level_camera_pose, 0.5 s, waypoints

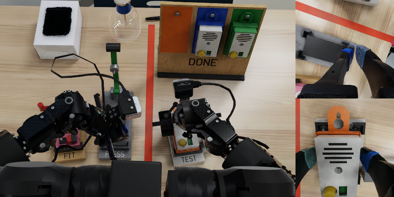R 91 964 376, -3 97 26, 99 -1 15, 60. L -53 889 319, 50 86 5, 28 -11 -95, 3. Camera 1012, 0 91 42, 100 0 0
R523741344497597526599499515060 L487722330550586505528489405003

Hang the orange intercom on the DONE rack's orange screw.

R521723355498577563600496508019
